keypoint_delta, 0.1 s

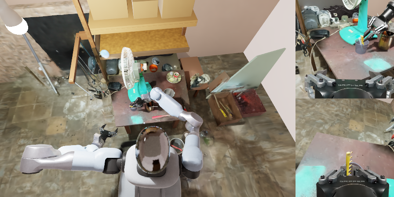R -147 1264 635, -70 72 -1, -27 -24 93, 15. L -297 1217 434, 26 54 80, 95 0 -31, 103. Camera 1353, -1 87 49, 100 1 0

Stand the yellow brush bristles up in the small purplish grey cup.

R500505499504501487497496512 L500500500505500499496500502
